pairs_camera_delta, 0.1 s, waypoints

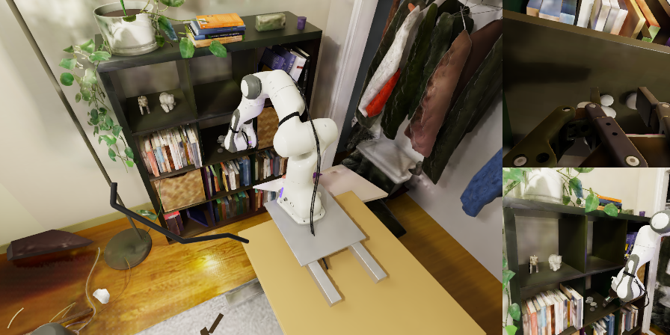R -118 -132 1758, -26 36 90, -82 41 -40, 40. Camera 1211, 0 -71 -70

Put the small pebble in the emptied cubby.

position x=-30 y=-16 z=+28 rotation rx=+3.1 ry=-1.7 rz=+2.6 grip=-1
